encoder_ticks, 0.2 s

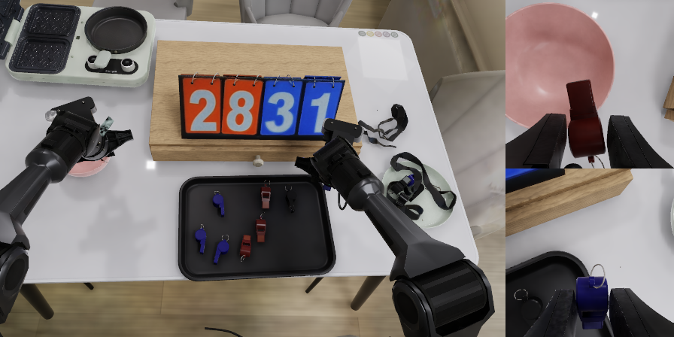R joints 16 92 -66 -29 54 52, 368 -272 132, 35 -29 -89, -37 -92 15, 21. L joints -13 107 -80 12 44 -40, 436 222 119, 41 9 -91, 30 -95 4, 25. Camera -9 -8 869, 47 -11 -88, -6 -99 10
2236,3100,1293,1717,2660,2643,21,1897,3267,1141,2189,2545,1594,25

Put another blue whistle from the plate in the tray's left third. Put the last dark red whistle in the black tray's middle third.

2396,3140,1279,1677,2663,2661,0,1897,3267,1141,2189,2545,1594,0
